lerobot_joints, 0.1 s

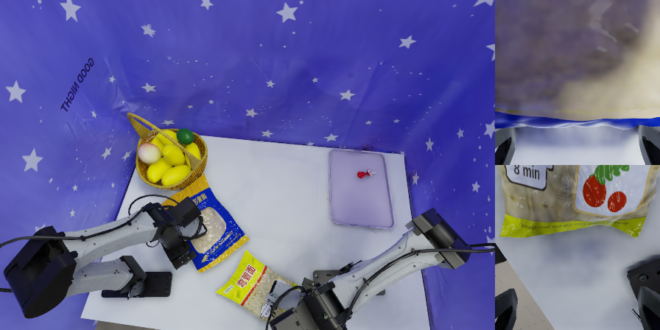R joints 118 68 44 -66 0 54, -79 -162 82, 0 0 -100, 90 -44 1, 94. L joints -46 73 30 -50 0 9, 106 202 14, -3 3 -100, -81 -58 1, 98. Camera -107 -30 900, 50 1 -87, -1 -100 -2
{"right_j1.pos": 117.9, "right_j2.pos": 68.2, "right_j3.pos": 44.1, "right_j4.pos": -66.2, "right_j5.pos": 0.1, "right_j6.pos": 54.0, "right_grip.pos": 96, "left_j1.pos": -45.7, "left_j2.pos": 72.6, "left_j3.pos": 30.3, "left_j4.pos": -50.3, "left_j5.pos": 0.0, "left_j6.pos": 8.6, "left_grip.pos": 100}

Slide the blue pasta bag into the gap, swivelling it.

{"right_j1.pos": 117.9, "right_j2.pos": 68.2, "right_j3.pos": 44.1, "right_j4.pos": -66.2, "right_j5.pos": 0.1, "right_j6.pos": 54.0, "right_grip.pos": 95, "left_j1.pos": -47.6, "left_j2.pos": 79.6, "left_j3.pos": 37.4, "left_j4.pos": -48.8, "left_j5.pos": -0.2, "left_j6.pos": 5.1, "left_grip.pos": 100}
